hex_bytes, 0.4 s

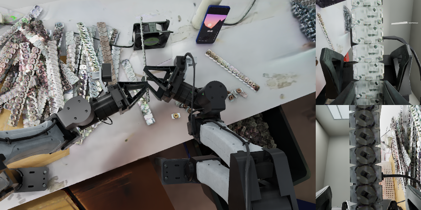R 62 571 205, -91 1 42, 0 100 -2, 76. L 50 571 170, 87 -1 49, -2 -100 0, 30. Camera 756, 15 97 21, 99 -16 0

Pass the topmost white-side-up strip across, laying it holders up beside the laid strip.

8317DF8108077E57BEE9981180D8007F780980AFF8
